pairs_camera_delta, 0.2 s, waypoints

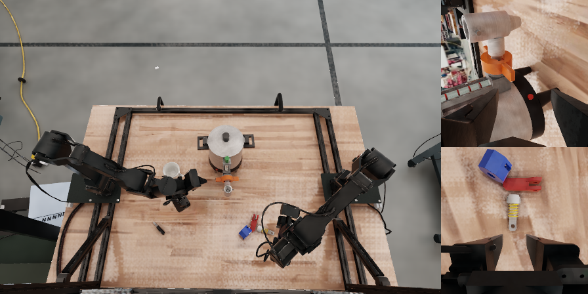R 199 301 913, -17 27 95, 29 -91 31, 32. L -71 131 942, 81 -3 58, -52 40 75, 42. Camera 1017, -1 -45 -89

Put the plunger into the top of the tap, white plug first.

R: position x=-3 y=+4 z=+24 rotation rx=-9.9 ry=-1.5 rz=+3.1 grip=-2 | L: position x=+0 y=-1 z=+0 rotation rx=-0.4 ry=+0.4 rz=-0.3 grip=-1
